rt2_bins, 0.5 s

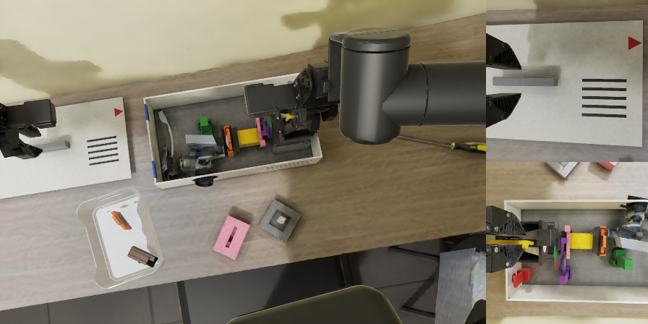R 413 -105 187, 5 11 -99, 100 0 5, 11. L 465 454 89, 0 -2 -100, -100 0 0, 32. Camera 202 34 990, 16 -3 -99, -16 -99 0

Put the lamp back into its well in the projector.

0 127 129 122 129 128 129 255 128 128 128 128 128 128 179
